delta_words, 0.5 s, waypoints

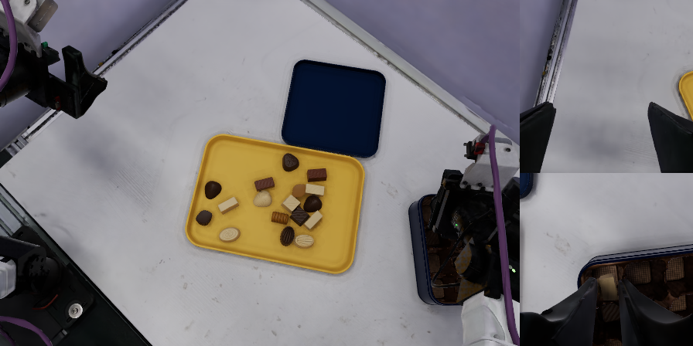R 293 680 146, 8 73 68, 99 0 -13, 19. L -282 539 324, 44 51 73, 86 0 -52, 86. Camera 762, -2 96 28, 100 2 0

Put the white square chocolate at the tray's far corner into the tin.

R left 1 down 15 tipaway 0 close 12 L right 0 tipaway 0
